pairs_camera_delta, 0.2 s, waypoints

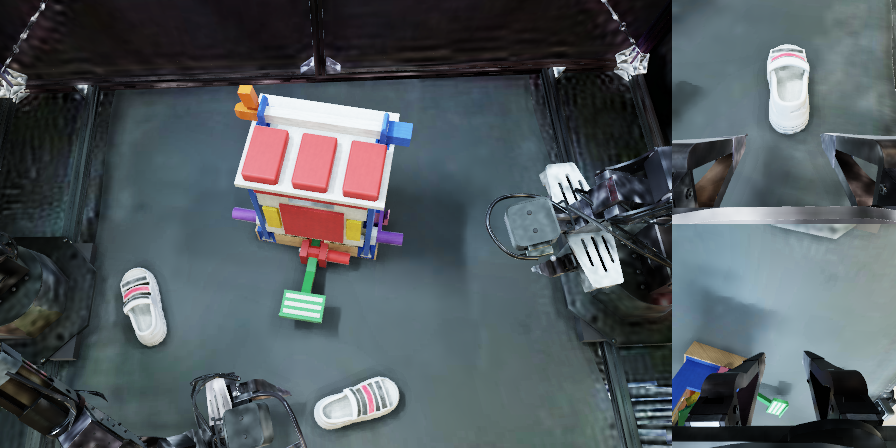R 261 34 692, -30 38 88, 21 92 -32, 36. L -65 271 739, 76 3 65, 29 88 -37, 59. Camera 837, -1 -39 -92

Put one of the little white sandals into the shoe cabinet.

R: position x=+0 y=+0 z=+1 rotation rx=+0.0 ry=+0.2 rz=-0.2 grip=+1 | L: position x=+3 y=-4 z=+7 rotation rx=+0.7 ry=-0.3 rz=-0.4 grip=+1
